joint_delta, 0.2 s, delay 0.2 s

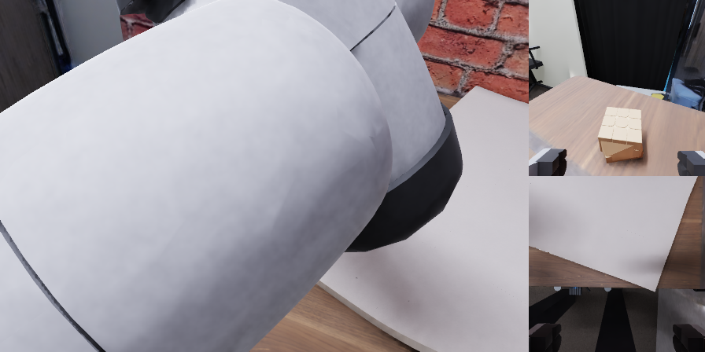R joints 0 -37 1 -159 -1 120 46, 326 -248 301, -2 -3 -100, 1 -100 3, 78. L joints -35 67 58 -95 0 123 -63, 588 505 106, -37 73 -58, 89 45 0, 78. Camera 73 54 546, 69 30 -66, 40 -92 0

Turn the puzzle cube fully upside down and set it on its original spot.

L496494504502504491502501
